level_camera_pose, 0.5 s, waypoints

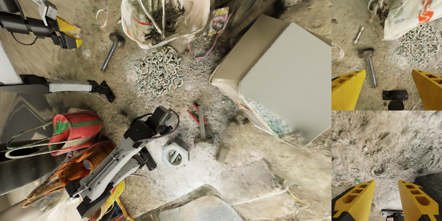R -197 516 -82, 0 100 -1, 68 -1 -73, 46. L -573 268 360, 38 87 31, 61 1 -79, 94. Camera 573, -37 93 -1, 93 37 0
R451629229500600499568499427046 L357567340538587531561501421094

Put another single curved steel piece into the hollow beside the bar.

R450637231499600498568499427035
